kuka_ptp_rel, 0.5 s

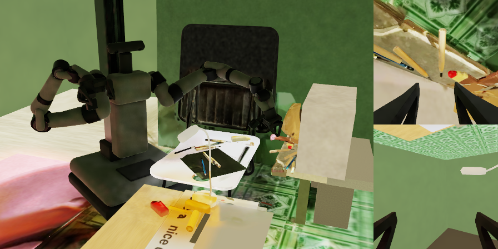R joints 39 65 127 -142 3 -66 -63, 324 -264 382, 93 0 -38, 2 100 5, 89. L joints 42 124 54 -89 0 -23 -71, 527 504 130, 15 32 -94, -91 42 0, 40. Torso joints 40. Base. Camera 1600 -839 781, -75 57 -34, 61 80 0

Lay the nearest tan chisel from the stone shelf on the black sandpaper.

R: GRIP(89.0)
L: PTP_REL {A1 -0.24, A2 4.15, A3 -5.98, A4 1.69, A5 1.95, A6 0.26, A7 5.02}
L: GRIP(39.3)
